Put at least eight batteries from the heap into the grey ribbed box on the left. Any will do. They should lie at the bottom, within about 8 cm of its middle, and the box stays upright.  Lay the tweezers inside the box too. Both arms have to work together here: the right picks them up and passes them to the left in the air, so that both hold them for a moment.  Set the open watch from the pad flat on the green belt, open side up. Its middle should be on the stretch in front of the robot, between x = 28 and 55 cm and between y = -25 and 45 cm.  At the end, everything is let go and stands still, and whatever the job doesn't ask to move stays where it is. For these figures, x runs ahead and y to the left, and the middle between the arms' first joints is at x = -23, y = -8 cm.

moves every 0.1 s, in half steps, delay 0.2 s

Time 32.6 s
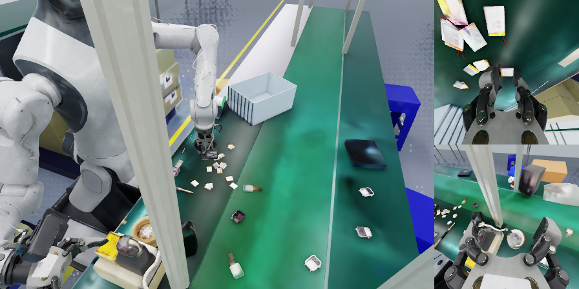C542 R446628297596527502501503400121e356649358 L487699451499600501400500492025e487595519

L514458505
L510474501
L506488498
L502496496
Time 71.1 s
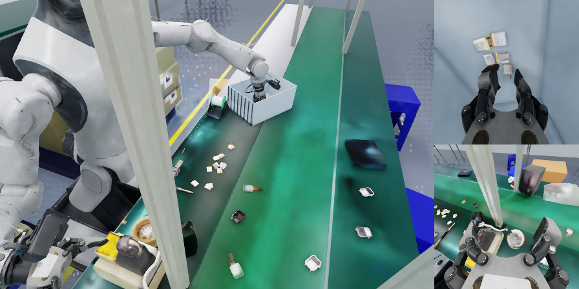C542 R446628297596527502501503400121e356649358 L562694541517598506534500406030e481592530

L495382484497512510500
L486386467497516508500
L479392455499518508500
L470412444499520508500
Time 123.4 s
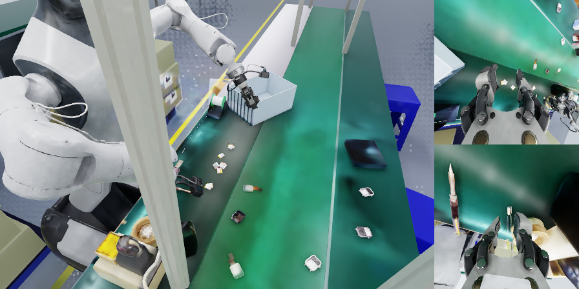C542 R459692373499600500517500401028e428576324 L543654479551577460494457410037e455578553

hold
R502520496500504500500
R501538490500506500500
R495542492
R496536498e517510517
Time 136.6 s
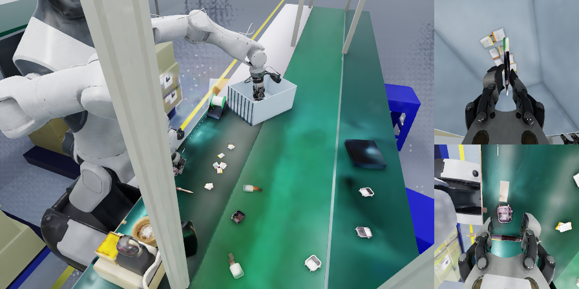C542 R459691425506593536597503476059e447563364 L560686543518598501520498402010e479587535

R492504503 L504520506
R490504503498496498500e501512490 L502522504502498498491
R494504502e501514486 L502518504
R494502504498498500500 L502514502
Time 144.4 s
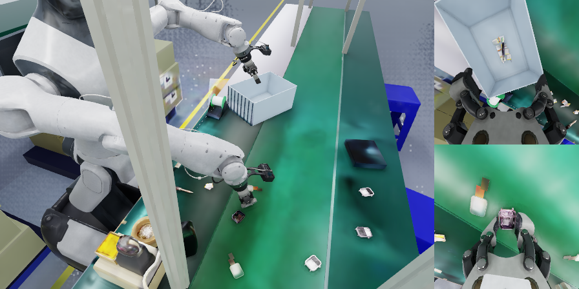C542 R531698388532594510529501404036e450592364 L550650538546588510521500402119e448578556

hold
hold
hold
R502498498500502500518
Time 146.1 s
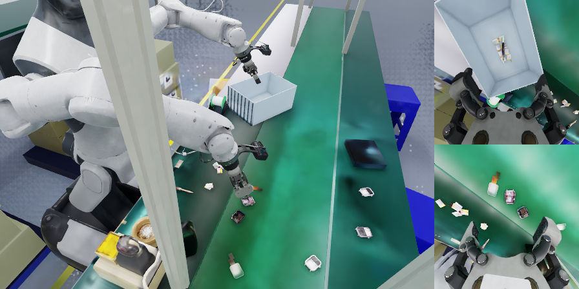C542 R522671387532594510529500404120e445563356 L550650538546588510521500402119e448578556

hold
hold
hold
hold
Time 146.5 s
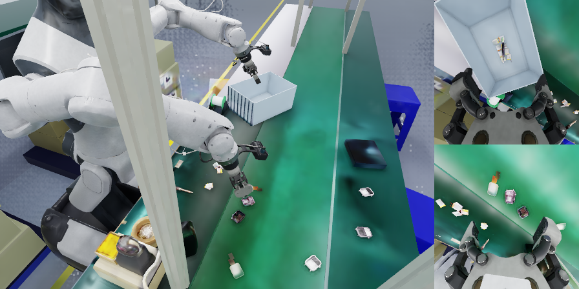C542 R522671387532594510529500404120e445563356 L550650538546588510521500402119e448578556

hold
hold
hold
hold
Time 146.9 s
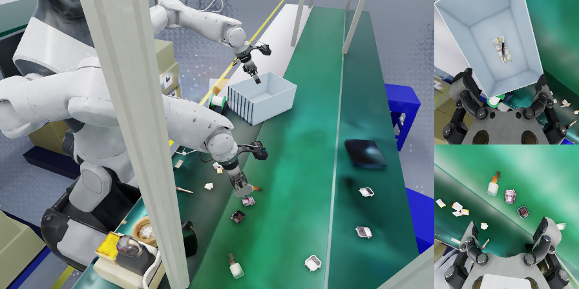C542 R522671387532594510529500404120e445563356 L550650538546588510521500402119e448578556

hold
hold
hold
hold
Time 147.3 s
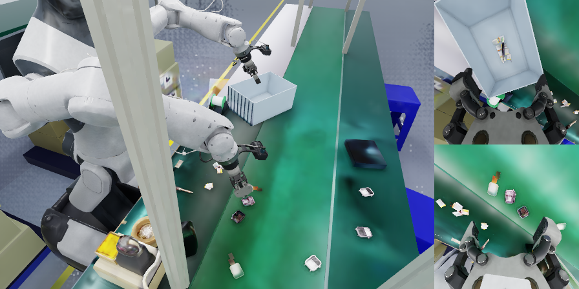C542 R522671387532594510529500404120e445563356 L550650538546588510521500402119e448578556

done
